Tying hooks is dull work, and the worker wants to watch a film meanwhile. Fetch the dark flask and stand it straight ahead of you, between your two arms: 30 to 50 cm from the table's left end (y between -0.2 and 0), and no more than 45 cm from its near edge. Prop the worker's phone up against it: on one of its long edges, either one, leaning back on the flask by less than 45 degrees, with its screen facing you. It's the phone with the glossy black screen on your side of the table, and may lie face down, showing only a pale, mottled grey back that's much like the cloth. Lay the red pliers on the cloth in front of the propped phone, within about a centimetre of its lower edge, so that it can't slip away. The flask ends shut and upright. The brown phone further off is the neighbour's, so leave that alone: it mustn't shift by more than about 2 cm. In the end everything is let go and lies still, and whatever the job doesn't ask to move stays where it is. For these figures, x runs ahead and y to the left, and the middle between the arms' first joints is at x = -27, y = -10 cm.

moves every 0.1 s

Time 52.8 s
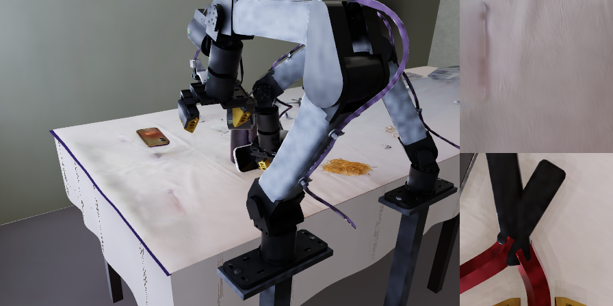C522 R529611484515596522586498450010 L491564441485591538592499540092

R500504500
R502502499
R502501499
R502501499
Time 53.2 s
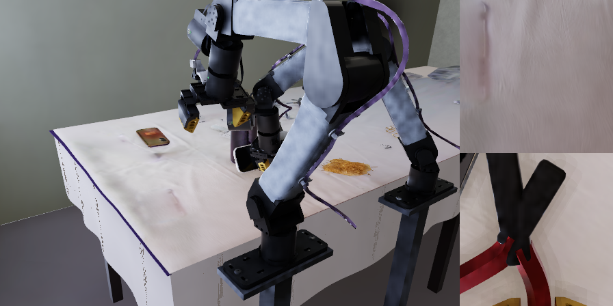C522 R529612484515596522587498450010 L491564441485591538592499540092

hold
hold
R501500499500500500515
R501500499500500500515
R500499499500500500512
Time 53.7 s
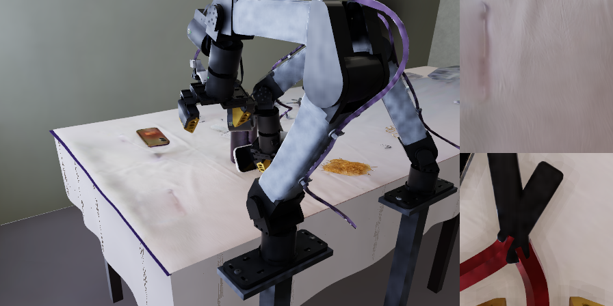C522 R530612484515596522587498450024 L491564441485591538592499540092

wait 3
R500489498
R500478497
R499463492
R498448487
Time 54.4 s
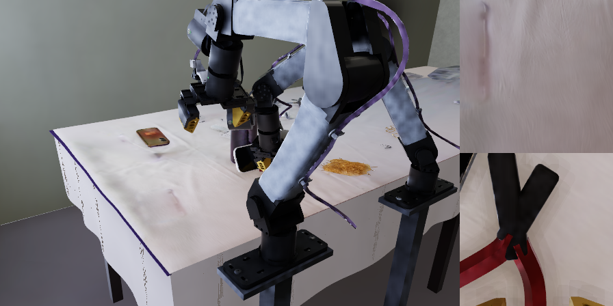C522 R530610484516596522587497450024 L491564441485591538592499540092

R497437482
R498432476
R502440478
R507451483
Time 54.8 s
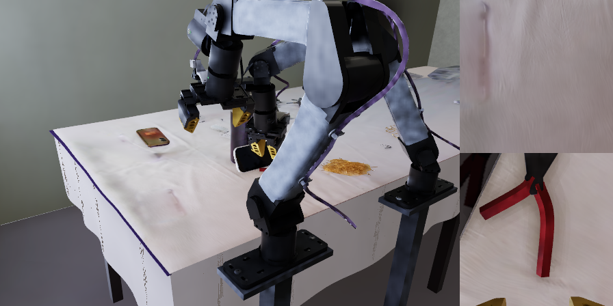C522 R525596478513596523588499452024 L491564441485591538592499540092

R512466489
R511475493
R508479494
R505480494
